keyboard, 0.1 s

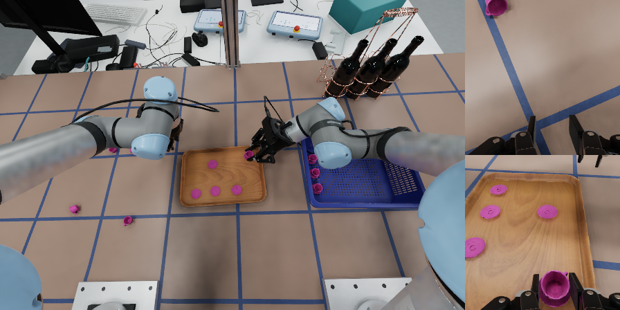R 33 661 295, -73 67 -13, -17 0 99, 35. L -260 655 347, -22 97 4, 37 5 93, 39. Camera 697, -4 91 41, 100 5 0

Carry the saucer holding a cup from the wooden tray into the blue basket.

R> x8 L> a21 r3 s2 i1 q6 j3 x1
